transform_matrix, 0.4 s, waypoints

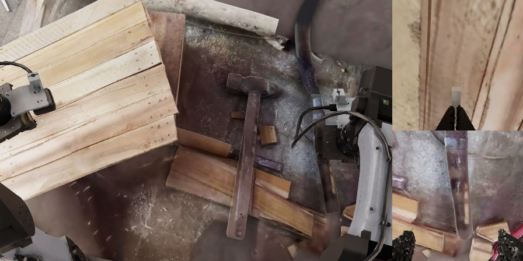R 323 -260 130, -3 1 -100, 17 -99 -1, 70. L 266 362 144, 6 -29 -96, -83 -55 11, 4. Camera 62 -19 1049, 27 5 -96, 18 -98 0
right matrix: 0.985 0.168 -0.034 0.323 0.169 -0.986 0.007 -0.260 -0.033 -0.012 -0.999 0.130; gripper: 0.070
left matrix: 0.555 -0.830 0.057 0.266 -0.787 -0.546 -0.285 0.362 0.268 0.114 -0.957 0.144; gripper: 0.004

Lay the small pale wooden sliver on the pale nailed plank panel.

right matrix: 0.985 0.168 -0.035 0.322 0.169 -0.986 0.006 -0.260 -0.033 -0.012 -0.999 0.130
left matrix: 0.560 -0.828 0.044 0.262 -0.785 -0.546 -0.293 0.361 0.267 0.130 -0.955 0.124; gripper: 0.000
